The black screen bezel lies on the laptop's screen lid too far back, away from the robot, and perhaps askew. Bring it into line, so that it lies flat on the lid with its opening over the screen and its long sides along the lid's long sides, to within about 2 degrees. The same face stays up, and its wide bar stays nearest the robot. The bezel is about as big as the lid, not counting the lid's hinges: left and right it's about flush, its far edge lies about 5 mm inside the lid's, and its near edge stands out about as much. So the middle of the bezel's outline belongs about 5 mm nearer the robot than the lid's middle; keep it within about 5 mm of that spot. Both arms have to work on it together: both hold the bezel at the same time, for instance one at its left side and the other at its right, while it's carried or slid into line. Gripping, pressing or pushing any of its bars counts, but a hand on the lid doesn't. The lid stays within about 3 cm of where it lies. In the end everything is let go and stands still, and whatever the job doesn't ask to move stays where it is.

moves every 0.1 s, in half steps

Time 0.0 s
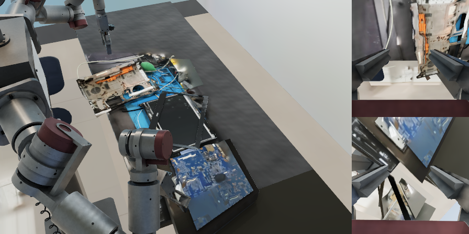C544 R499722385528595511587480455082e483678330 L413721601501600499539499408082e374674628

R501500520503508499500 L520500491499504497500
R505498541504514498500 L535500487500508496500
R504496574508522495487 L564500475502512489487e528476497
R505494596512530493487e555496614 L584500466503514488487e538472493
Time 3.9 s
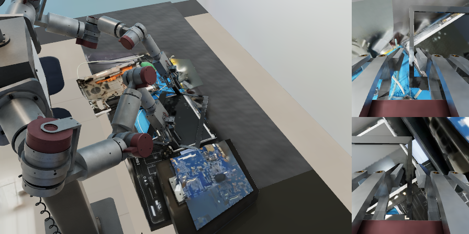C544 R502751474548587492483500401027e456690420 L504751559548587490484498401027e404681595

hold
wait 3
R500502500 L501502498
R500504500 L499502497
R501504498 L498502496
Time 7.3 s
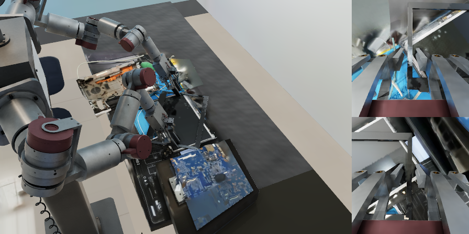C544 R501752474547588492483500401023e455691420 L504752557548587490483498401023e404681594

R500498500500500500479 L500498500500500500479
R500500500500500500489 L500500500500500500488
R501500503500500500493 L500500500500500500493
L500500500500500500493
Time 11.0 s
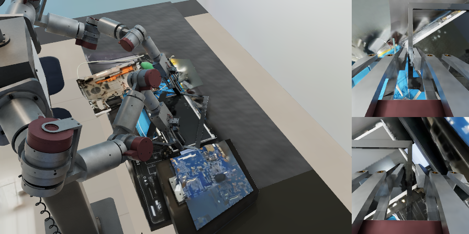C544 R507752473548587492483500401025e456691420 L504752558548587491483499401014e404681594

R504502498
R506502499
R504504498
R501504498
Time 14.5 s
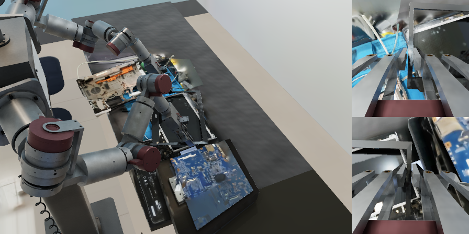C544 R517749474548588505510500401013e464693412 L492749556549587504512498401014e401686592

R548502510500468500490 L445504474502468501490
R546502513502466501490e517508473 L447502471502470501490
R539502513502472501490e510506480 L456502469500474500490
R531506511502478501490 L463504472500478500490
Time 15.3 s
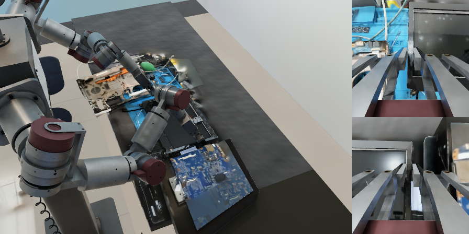C544 R528752479545587520540500409013e469694405 L479752549545587518541498409014e401692580

R500506500 L499508497
Re491502506
Re491502506
hold
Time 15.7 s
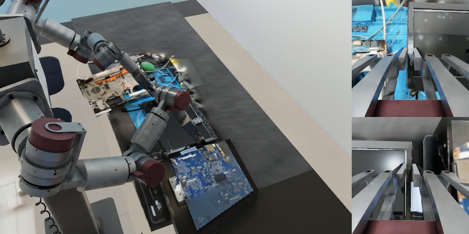C544 R529752479545587519540500408013e468695405 L479752548545587518541498409014e400692580

hold
hold
R503500499500500500514 L499500502502500501514
R500500500500500500514 L499500502500500500514
R500500500500500500512 L501498498500500500511
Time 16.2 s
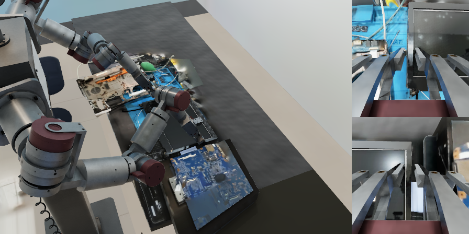C544 R529752479545587520540500408025e468695405 L479752548545587518540498409025e401692580

hold
hold
hold
hold
R500492500 L500492500
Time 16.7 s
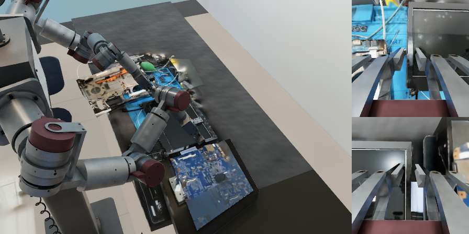C544 R529752479545587519540500408026e468695405 L479752548545587518541498409026e401692580

R500484500 L500484500
R497468498 L497466498
R491452496 L491452496
R483440494500500500514 L484440492500500500514
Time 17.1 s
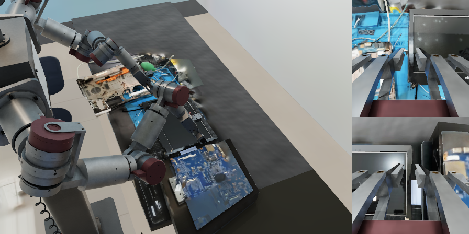C544 R527745478544588519540500408029e469693406 L477745548545587519540499408028e403690579

R476434489500500500514 L477434488500500500514
R473440490500500500518e490494515 L474440485498502499519
R472448489500500500511e485496516 L472448484498502499512
R474466493502500501507 L476464489500500500507
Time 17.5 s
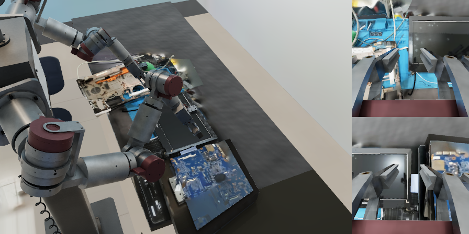C544 R522733476545587520539500408048e468692409 L471734545545587518540499408048e405688578

R482478495 L485476490
R492490497 L493490496
L499496497
hold
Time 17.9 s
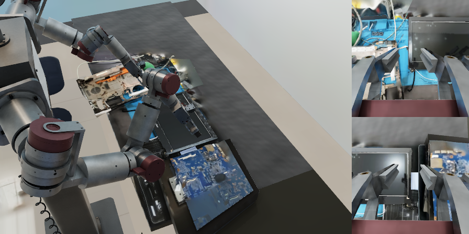C544 R520731475544587520540501408049e468692409 L470732544545587518540499408049e406687576

hold
hold
hold
hold
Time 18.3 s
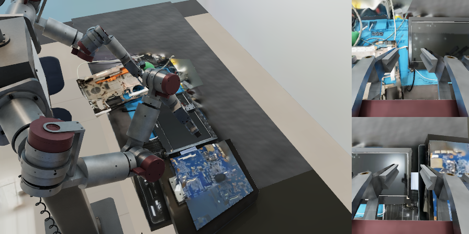C544 R520731475544587520540501408049e468692409 L470731544545587518539499408049e406687576

hold
hold
hold
hold
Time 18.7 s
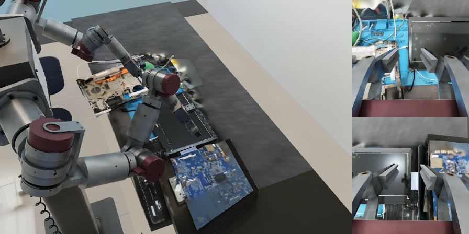C544 R520731475544587520540501408049e468692409 L470731544545587518540499408049e406687576

hold
hold
hold
hold
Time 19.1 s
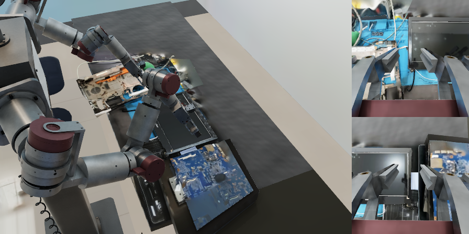C544 R520731475544587520540501408049e468692409 L470731544545587518540499408049e406687576

done
